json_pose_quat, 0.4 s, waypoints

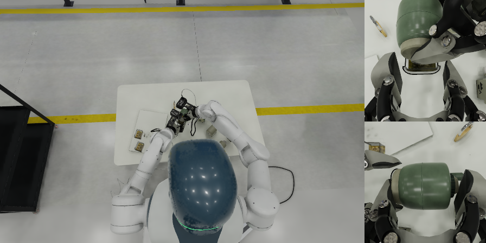R 555 15 154, 28 58 -76, 84 -53 -10, 88. L 511 40 137, 71 -44 -55, -53 -85 -1, 64. Camera -5 60 1298, 41 -3 -91, -3 -100 2
{"right": {"position": [0.555, 0.015, 0.154], "rotation": [0.204, -0.830, -0.439, -0.277], "gripper": 0.088}, "left": {"position": [0.511, 0.040, 0.137], "rotation": [0.128, 0.846, -0.245, 0.456], "gripper": 0.064}}

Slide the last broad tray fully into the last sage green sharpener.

{"right": {"position": [0.555, 0.016, 0.154], "rotation": [0.204, -0.830, -0.439, -0.278], "gripper": 0.047}, "left": {"position": [0.500, 0.067, 0.129], "rotation": [0.126, 0.843, -0.246, 0.461], "gripper": 0.066}}
